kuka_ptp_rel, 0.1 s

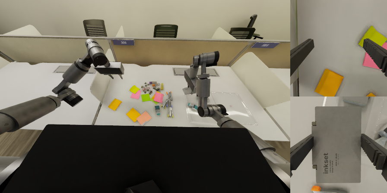R joints 149 -92 -96 -72 -22 126 71, 559 -367 98, 8 -37 -93, -98 -17 -2, 59. L joints -143 -84 142 -96 -32 111 -58, 616 232 171, 33 0 -94, 0 -100 0, 68. Torso joints 648. Base. Head 0 58. Camera 145 0 637, 54 1 -84, 2 -100 0

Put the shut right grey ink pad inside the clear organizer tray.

R: PTP_REL {A1 0.26, A2 0.42, A3 2.13, A4 0.89, A5 -2.22, A6 0.66, A7 1.61}
R: GRIP(47.5)
L: GRIP(68.2)
